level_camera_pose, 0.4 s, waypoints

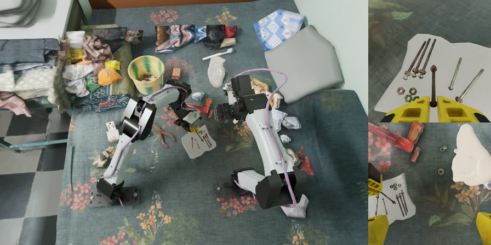R 181 777 439, -7 91 40, 99 0 17, 84. L 45 940 439, 55 64 -54, -70 1 -71, 6. Camera 981, 0 89 46, 100 1 0
R545694360493591540599500517084 L511735360555564446430501429006

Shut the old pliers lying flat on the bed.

R545694360494592540599500517084 L510740360554565446430499429003
